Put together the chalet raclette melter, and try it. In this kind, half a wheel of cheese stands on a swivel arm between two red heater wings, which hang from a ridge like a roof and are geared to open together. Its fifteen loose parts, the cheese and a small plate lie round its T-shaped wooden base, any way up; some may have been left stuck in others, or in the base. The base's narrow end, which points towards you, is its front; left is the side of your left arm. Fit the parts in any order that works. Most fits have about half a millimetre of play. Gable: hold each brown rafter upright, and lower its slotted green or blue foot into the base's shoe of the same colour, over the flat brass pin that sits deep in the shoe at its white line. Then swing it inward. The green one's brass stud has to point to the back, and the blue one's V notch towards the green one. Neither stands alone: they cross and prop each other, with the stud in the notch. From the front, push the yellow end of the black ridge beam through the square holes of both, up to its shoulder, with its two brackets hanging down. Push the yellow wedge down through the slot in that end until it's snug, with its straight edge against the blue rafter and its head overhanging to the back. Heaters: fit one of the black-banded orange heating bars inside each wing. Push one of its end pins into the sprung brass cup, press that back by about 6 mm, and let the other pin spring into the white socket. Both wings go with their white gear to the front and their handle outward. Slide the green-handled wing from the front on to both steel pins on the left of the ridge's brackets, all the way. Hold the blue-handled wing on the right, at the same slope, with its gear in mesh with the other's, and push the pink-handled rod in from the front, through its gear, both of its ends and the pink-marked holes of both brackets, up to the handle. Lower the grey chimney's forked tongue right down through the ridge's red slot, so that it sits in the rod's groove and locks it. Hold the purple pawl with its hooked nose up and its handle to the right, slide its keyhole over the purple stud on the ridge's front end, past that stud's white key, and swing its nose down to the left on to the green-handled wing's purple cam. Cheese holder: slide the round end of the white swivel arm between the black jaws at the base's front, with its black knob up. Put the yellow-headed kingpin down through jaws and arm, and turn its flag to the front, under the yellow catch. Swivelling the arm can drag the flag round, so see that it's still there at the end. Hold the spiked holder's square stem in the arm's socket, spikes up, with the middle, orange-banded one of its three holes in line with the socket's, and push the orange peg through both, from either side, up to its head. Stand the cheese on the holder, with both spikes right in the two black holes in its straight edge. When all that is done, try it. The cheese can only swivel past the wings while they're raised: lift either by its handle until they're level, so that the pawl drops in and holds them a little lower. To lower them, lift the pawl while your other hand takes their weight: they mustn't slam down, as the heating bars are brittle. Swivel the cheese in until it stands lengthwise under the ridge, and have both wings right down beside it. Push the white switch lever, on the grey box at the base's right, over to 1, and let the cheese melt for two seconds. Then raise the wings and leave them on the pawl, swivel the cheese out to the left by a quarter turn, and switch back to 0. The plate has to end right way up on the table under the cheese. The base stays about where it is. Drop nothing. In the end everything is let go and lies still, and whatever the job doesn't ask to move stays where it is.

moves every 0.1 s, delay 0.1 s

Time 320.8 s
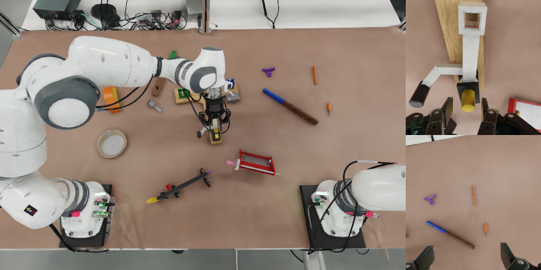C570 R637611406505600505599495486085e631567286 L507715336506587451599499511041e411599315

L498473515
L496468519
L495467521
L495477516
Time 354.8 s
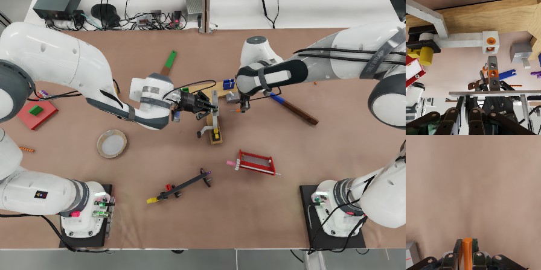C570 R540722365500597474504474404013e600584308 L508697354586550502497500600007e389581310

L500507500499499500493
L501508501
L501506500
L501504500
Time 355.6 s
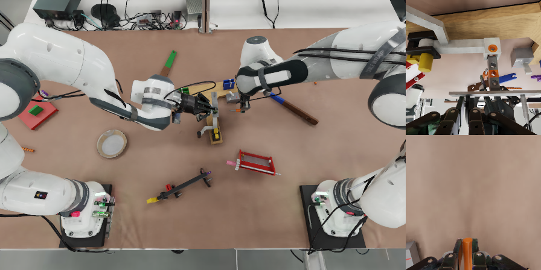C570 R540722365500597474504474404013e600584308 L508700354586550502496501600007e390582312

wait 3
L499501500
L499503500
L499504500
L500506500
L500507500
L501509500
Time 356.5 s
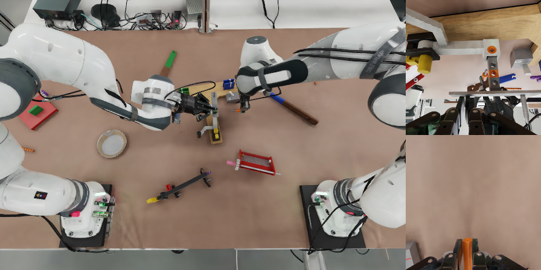C570 R540722365500597474504474404013e600584308 L508701354586551503496501600007e390583312

L501510500
L501511500
L501509500
L502508500
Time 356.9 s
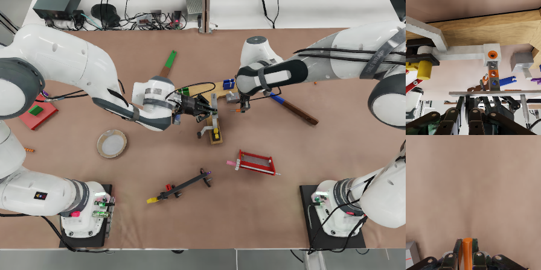C570 R540722365500597474504474404013e600584308 L507704354586551503496501600007e390584313

L502508500
L502507500
L502508500
L501508500
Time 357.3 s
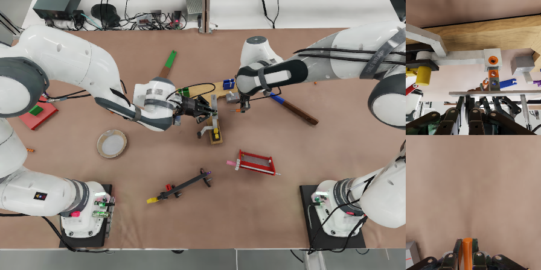C570 R540722365500597474504474404013e600584308 L507706354586551503496501600007e391585315

L501507500
L501508500
L501510500
L501509500
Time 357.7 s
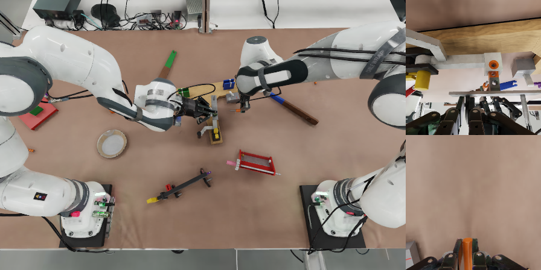C570 R540722365500597474504474404013e600584308 L508708354586551503496501600007e392586316

L500509500
L500508500
L500508500
L500508500
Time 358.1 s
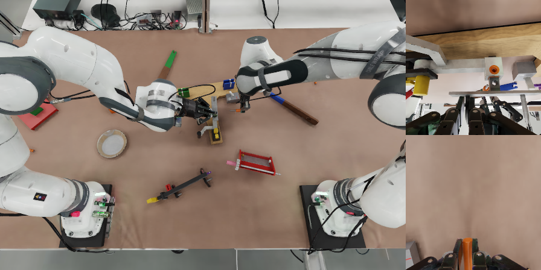C570 R540722365500597474504474404013e600584308 L508710354586551503496501600007e392588317

L500506500
L500505500
L500503500
L500502500
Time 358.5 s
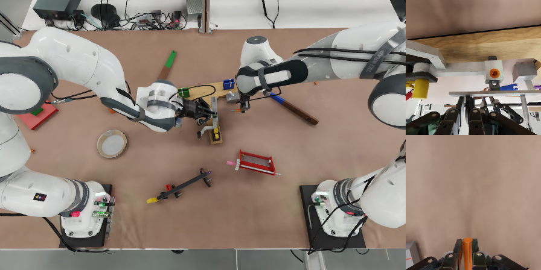C570 R540722365500597474504474404013e600584308 L508711354586552503496501600007e393588317

L500502500
L500502500
L500502500
L500502500
L500502500
L499502499
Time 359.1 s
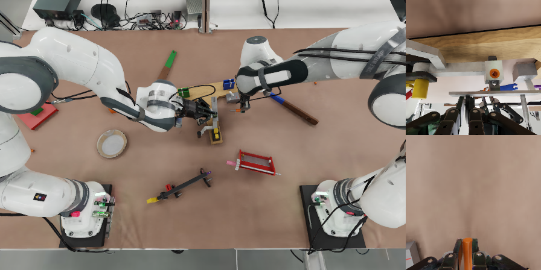C570 R540722365500597474504474404013e600584308 L508711354586551503496501600007e393588318

L499502499
L499502499
R490501500 L499501499
R482501500 L499501500
R478502500499500499490 L498500500
R476503501
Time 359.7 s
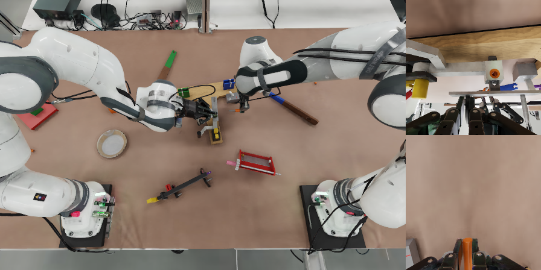C570 R538721364500597474505474403013e599584308 L508711354586551503496501600007e393589318

R478505501
R481506501498502498490 L498499500
R484506502498502498490 L498499500
R485506501498502498490 L498499500499501500493
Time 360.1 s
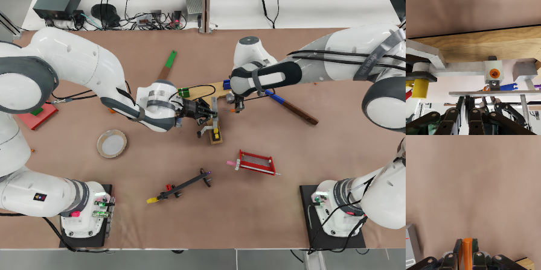C570 R533721364500597475505475403013e597586308 L508711354586551503496501600007e393589318

R486505501498501498490 L498499500
R486504501498501498490 L498498500
R488504501498502498490 L498498500
R491504501498502498490 L498498500
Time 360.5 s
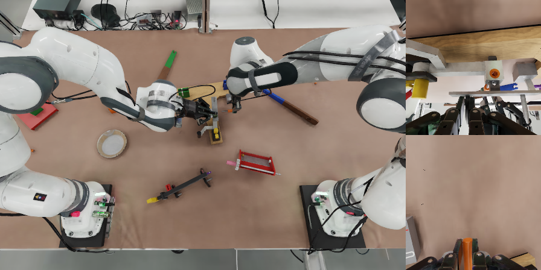C570 R530722364500597474506474403013e595587309 L508711354586551503496501600007e393589318

R494504501498502499490 L498498500
R495504501498502499490 L498498500
R496504500498502499490 L498498500
R496503500 L498498500
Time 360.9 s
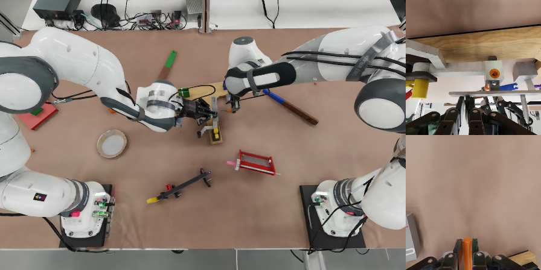C570 R529722364500597474505474404013e595588309 L508711354586551502497501600007e393589318

R496504500 L498498500
R496504500 L498499500
R496504500 L499499499
R496504500
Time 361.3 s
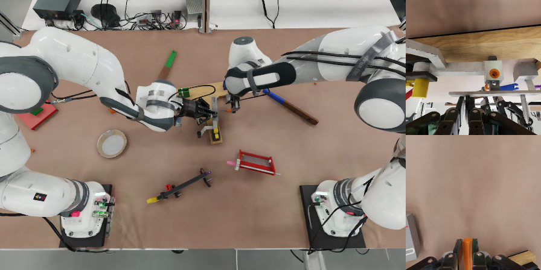C570 R529722364500597474505474404013e595588309 L508711354586551502497502600007e392589318

R496503500
R496503501
R497502501
R499501501
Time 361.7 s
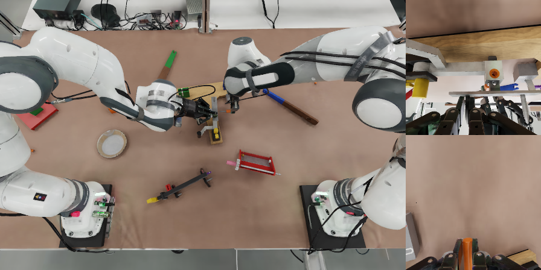C570 R528722364501596473504473404013e594588310 L508711354586551502497502600007e392589318

hold
hold
hold
hold
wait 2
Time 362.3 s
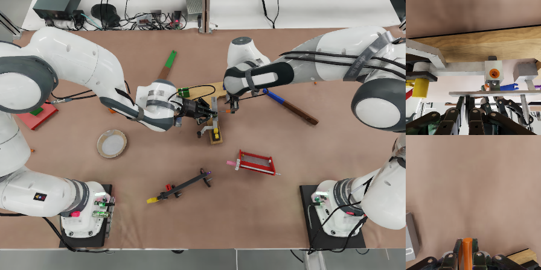C570 R528722364501596473504473404013e594589310 L508711354586551502497502600007e392589318

hold
hold
hold
hold
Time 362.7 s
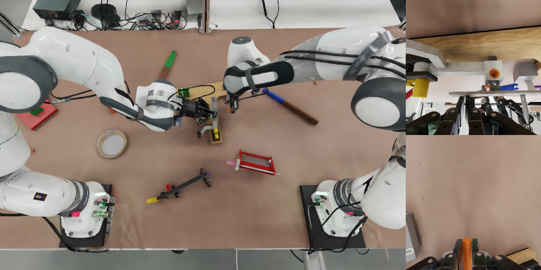C570 R528723364500596472503472404013e594589310 L508711354586551502497502600007e392588318

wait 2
L500498499
L500497499
L500495499
L500494500
L500495500
L499495500
L499495499
L499496499
L499496499
L499496499
L499496499
L499496499
L499496499
L499496499
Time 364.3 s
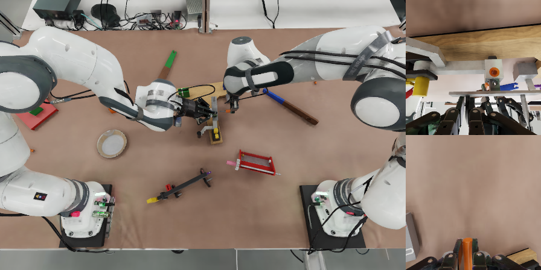C570 R528723364501596472503472404013e594589310 L508710354586550502497502600007e392588318

L499498500
hold
hold
R498499500500499499490
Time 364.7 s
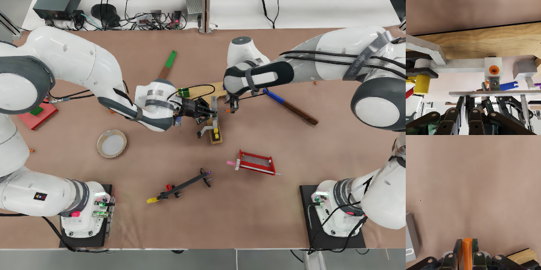C570 R528723364501596473503473404013e594589310 L508709354586551502497501600007e392587317

R495498500
R493498500
R491498500500499499490
R493500500
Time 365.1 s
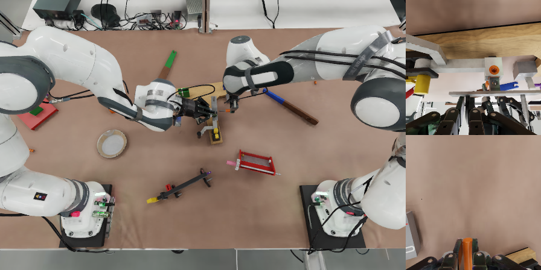C570 R527722364502596473504473404013e594589310 L508709354586551502497502600007e392587317

R494502500
R496503501
R497504501
R498504501
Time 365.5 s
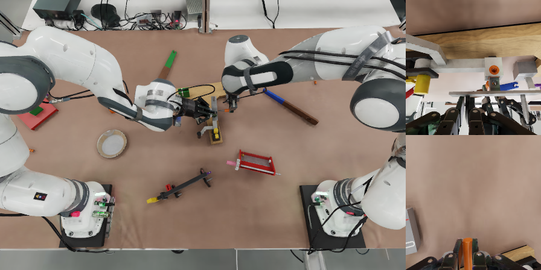C570 R526721364502596473504473404013e594589310 L508709354586551501497502600007e392587317

R498504501
R498503500
R498503501
R498503501
R498503501
R498503500
R498503500
R498503500
R498503500
R498502500
R498502500
hold
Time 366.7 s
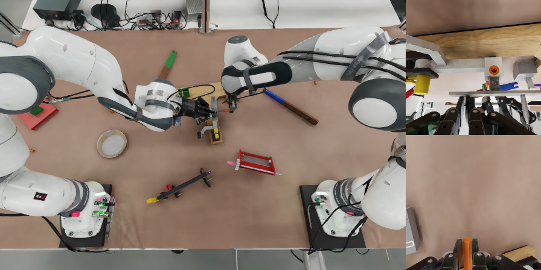C570 R526722364502596473504472404013e593590311 L507709354586551502497502600007e392587317

hold
hold
R501499501
R502499501
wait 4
L501501500
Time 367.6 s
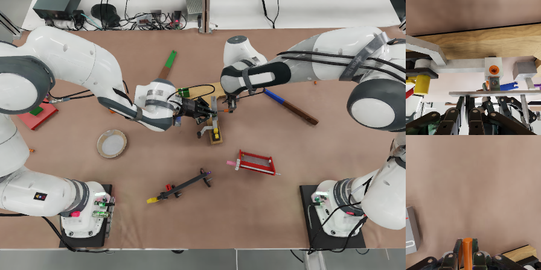C570 R526722365502596473504472404013e593590311 L507710354586551502497502600007e392587317

L501502500
L501502500
L501503500
L501503500
L501503500
L501503500
L501503500
L502503500
L502503500
L502503500
L502503500
L502503500
L502503500
L501502500
L501502500
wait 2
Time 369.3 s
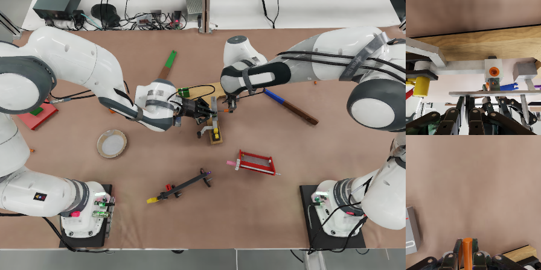C570 R526722365503596473504473404013e593590311 L507710354586551501497502600007e392588317

hold
R500499499
hold
hold
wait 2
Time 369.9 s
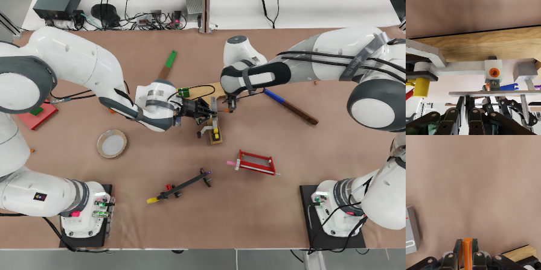C570 R526722364503596473504473404013e593590311 L507711354586551501497502600007e392588317

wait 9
R498500501
R497500501
R495500501
R493500500
R491500501500499500490
R489500501
R487500502
R486501503
R485501503
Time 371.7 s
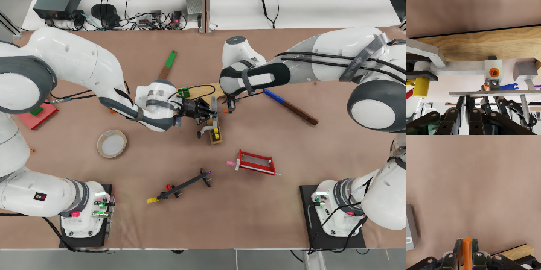C570 R525721364503596473505472404013e593590310 L508711354586551502497502600007e392588317

R483501503
R480502503
R479502503
R500500500
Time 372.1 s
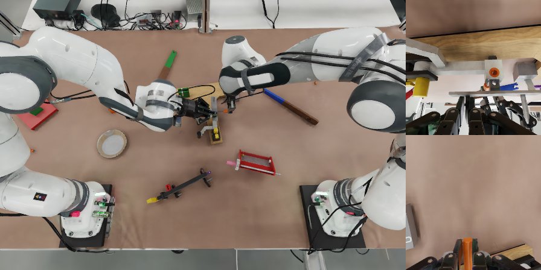C570 R525721363504596472506472404013e592590310 L508711354586551502497502600007e392588317

R500500500500500500490
hold
hold
hold
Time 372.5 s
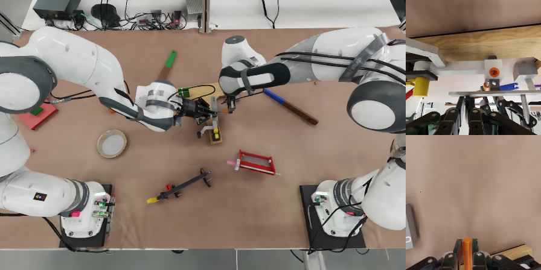C570 R525721363504596472506472404013e592590310 L508710354586551502497502600007e392588317

R501500501
R503500501
R503500501
R503500501
R502500501
R502500501
R502500501
hold
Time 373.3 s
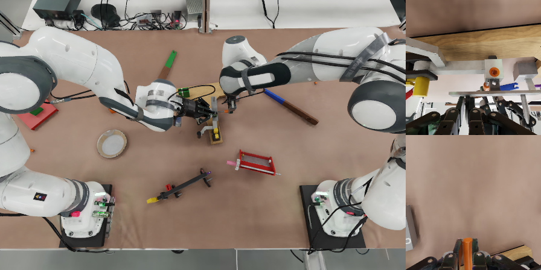C570 R525721363504596472505472404013e593590310 L508710354586551502497502600007e392588317

hold
R499502503
R499504506501501501490
R499504506
R499504505
R498504503
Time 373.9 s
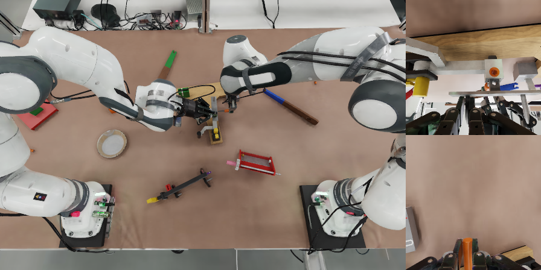C570 R526721364504596473505472404013e593590310 L508710354586551502497502600007e392588317

R498504502
R497504502
R497503502
R497503502
R497503502
R497503502
R497503502
R497503502
R498503501
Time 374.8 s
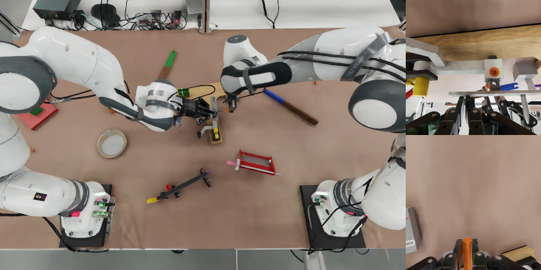C570 R526721364503596473505473404013e593590310 L508710354586551502497502600007e392588317

R498503501
R498503501
R498503501
R498503501
R498503501
R498503501
R499503501
R499503501
R498502501
hold
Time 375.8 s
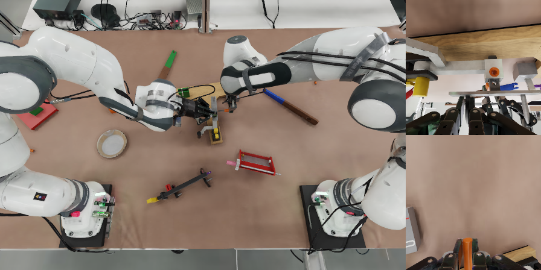C570 R526722365503596473505473404013e593590310 L508710354586551502497502600007e392588317

hold
hold
hold
hold
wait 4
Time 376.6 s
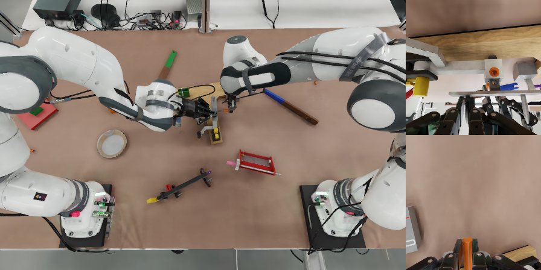C570 R525722365503596473505473404013e593590310 L508710354586551502497502600007e392588317

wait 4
R500499499
R498499499
R497499499
R496500499
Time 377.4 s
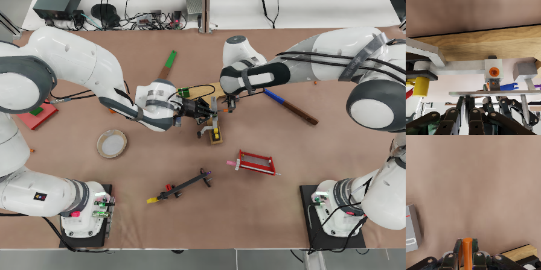C570 R525722365503596473505473404013e592590311 L508710354586551502497502600007e392588317

R495500499
R493500499
R492500499
R491500499
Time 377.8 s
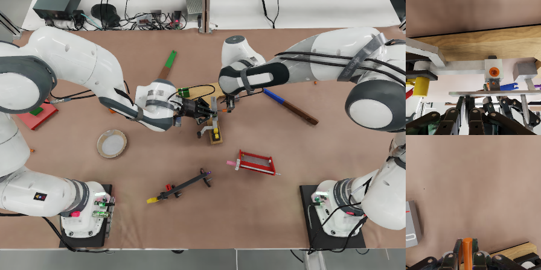C570 R523722365502596473506473404013e592591311 L508710354586551502497502600007e392588317

R491500499
R491500499
R490499499
R492499499
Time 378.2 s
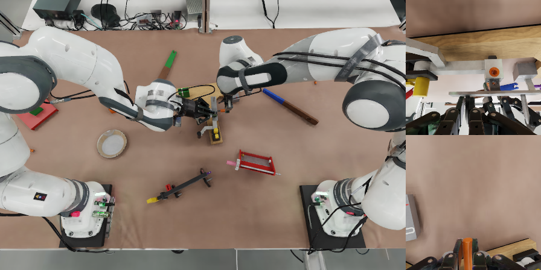C570 R521722365502596473506473404013e591592311 L508710354586551502497502600007e392588317

R491499499
R490499499
R491499499
R492499499
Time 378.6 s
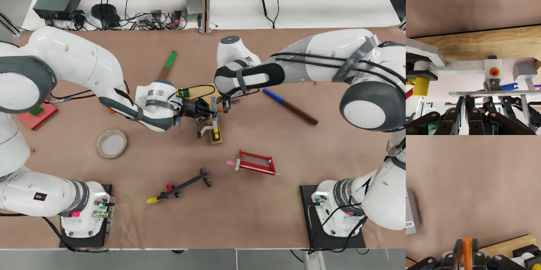C570 R519722364502596473506473404013e590593312 L508710354586551502497502600007e392588317

R493499499
R493499499
R493499499
R495499500
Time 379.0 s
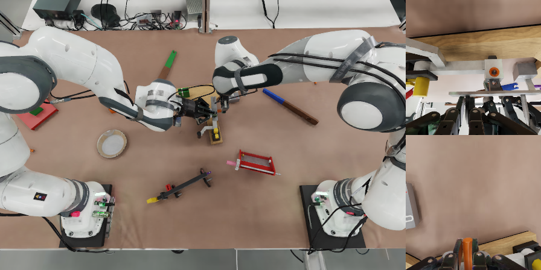C570 R517722364502596473506473404013e589594312 L508710354586551502497502600007e392588317

R496499500
R497499500
R497499500
R497499500
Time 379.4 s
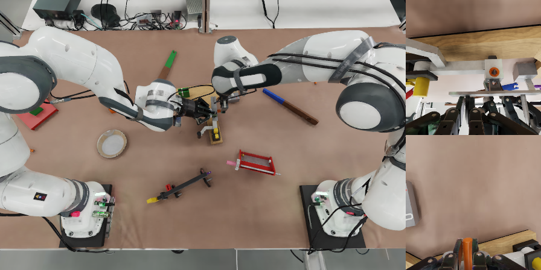C570 R516722364502596472506472404013e589594312 L508710354586551502497502600007e392588317

R497499500
R497499500
R497499500
R497499500
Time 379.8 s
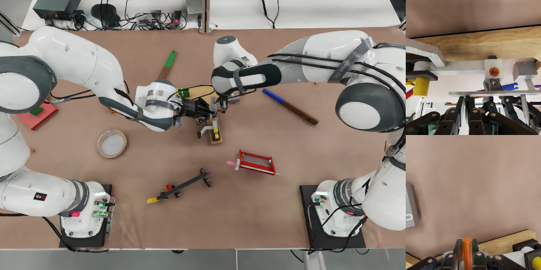C570 R516722364503596472505472404013e589594312 L507710354586551502497502600007e392588317

R497500500
R497500500
R498500500
R498500500
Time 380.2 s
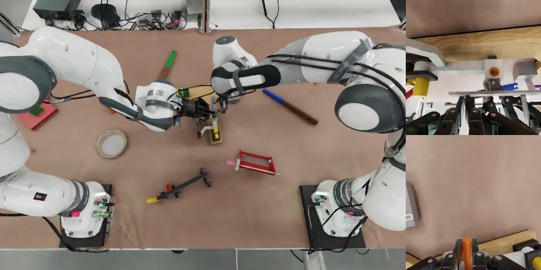C570 R516722364504596473505473404013e588594312 L507710354586551502497502600007e392588317

hold
R499500500 L500501500
R499500500500500501522 L500501500500500500514
R499500500500500501522 L500501500500500500513
R499500500500500501522 L500501500500500500513
R501501500500500501514
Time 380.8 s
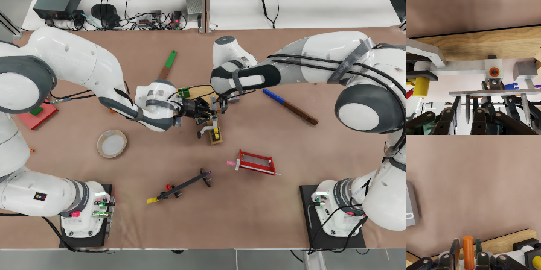C570 R516721364503596473505473404027e588594311 L508710354586551502497502600018e392588317

R504502500
R505503500
R505503500
R505503500
R505503500
R505502500
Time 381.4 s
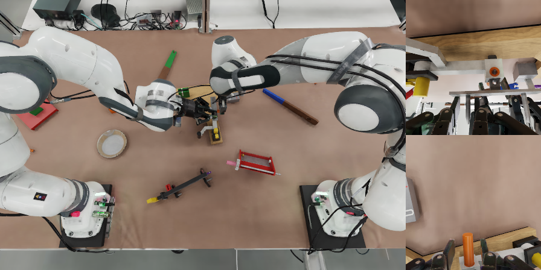C570 R515721364503596474505473404035e588594311 L508710354586551502497502600020e392588317

R505502499
R504500499
R503494500 L494498500
R502487501 L489495500
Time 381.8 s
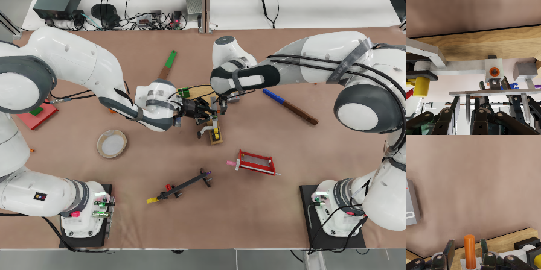C570 R516722365503596473504473404035e588595312 L507710354586551502497502600020e392588317

R502477504 L480489499
R502468506 L472484499
R503460507 L466478497
R504456507 L463474495
R505466503 L471478492
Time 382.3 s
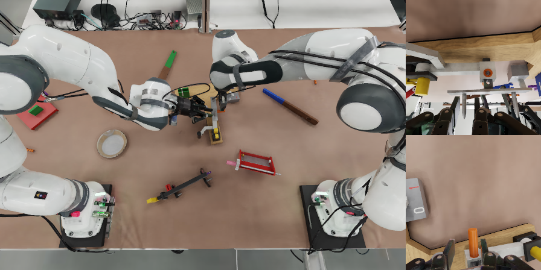C570 R515716368502597474504474404035e589593311 L502708356586551503495502600020e389585315

R505478500 L481484491
R516483501 L476491494502506504540
R526484503 L467496498505510508540
R538479507 L457498504507512510540
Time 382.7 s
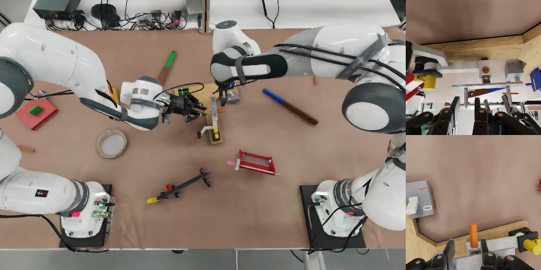C570 R515710370502597474504474403035e591591310 L495705355585553502498500600028e386580310

R547474508 L449498508508512512538
R549471507 L449498508508511512525
R550470504 L451498506508511512512
R549470503 L452498504508511512500
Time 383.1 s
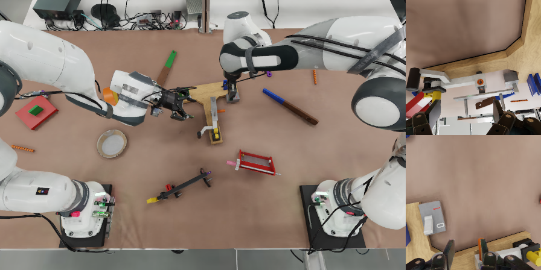C570 R526705375502597474503474403035e595588310 L482706359579562496510493599072e383577307

R548472502498498500500 L453498503508511512500
R549472502498498500500 L452498504508512512500
R549473502498498500500 L452498505508512512500
R548473502499497500500 L452497505508512512500
